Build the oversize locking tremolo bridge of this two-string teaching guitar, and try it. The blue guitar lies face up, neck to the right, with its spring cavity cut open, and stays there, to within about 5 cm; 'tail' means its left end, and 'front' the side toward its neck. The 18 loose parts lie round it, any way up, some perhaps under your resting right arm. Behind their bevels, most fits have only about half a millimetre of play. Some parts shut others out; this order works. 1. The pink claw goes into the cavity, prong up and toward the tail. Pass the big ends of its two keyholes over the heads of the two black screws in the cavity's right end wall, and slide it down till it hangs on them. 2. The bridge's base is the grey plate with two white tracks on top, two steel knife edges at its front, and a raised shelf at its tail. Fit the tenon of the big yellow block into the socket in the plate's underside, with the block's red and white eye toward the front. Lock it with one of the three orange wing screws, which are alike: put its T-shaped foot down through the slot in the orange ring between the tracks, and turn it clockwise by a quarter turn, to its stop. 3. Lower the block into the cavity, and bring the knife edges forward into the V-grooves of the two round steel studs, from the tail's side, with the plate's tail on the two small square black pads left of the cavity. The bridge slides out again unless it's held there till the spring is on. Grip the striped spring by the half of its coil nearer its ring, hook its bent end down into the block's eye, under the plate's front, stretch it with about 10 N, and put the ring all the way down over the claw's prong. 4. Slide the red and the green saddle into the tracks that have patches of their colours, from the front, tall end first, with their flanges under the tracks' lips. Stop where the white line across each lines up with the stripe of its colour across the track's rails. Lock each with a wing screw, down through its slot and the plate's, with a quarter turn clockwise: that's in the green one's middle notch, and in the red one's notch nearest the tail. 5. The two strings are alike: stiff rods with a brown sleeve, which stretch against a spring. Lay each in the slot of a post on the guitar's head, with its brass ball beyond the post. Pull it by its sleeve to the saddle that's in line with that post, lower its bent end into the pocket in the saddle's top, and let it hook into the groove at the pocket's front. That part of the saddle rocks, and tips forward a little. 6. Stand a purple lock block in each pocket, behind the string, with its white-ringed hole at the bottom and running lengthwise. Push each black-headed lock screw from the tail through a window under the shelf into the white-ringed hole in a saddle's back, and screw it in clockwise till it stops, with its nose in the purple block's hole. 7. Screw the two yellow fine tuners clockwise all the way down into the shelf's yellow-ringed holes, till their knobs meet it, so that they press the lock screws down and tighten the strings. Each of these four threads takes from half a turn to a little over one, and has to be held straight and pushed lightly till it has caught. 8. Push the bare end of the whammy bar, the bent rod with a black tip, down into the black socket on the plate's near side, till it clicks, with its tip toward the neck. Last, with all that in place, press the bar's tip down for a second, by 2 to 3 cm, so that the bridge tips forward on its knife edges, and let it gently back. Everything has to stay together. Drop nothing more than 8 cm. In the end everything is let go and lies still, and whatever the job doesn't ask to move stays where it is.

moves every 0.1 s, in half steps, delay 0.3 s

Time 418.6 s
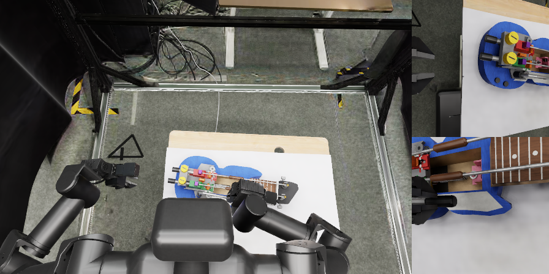C569 R531802301477597504483500401010e598736250 L436789314542591499497501400021e380722237

R528468492
R555468489
R558476488
R550478486
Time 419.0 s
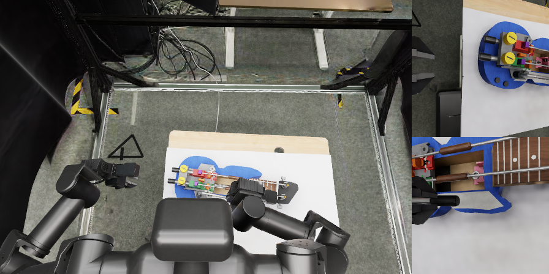C569 R533797300478598503484499401010e600735250 L436789314542591499497501400021e380722237

R546480487
R543482491
R534486493
R528488494
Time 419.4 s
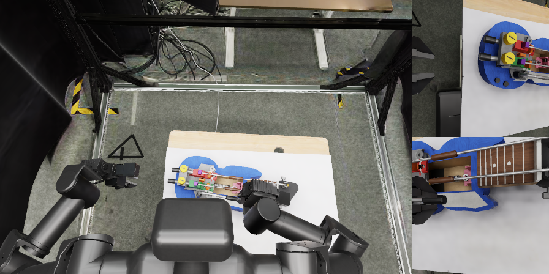C569 R543792297478598503484499401010e607729245 L436789314542591499497501400021e380722237

R522490494
R517492496
R515494495
R515494497
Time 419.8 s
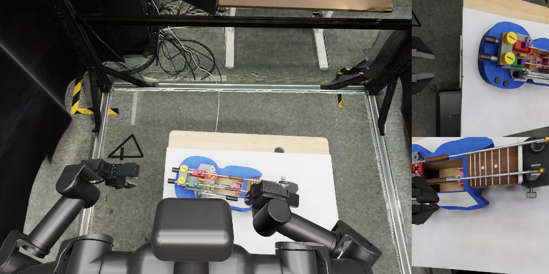C569 R549790296479598503483499401010e612725241 L436789314542591499497501400021e380722237

R515494497
R515494497
R511496496
R506498499
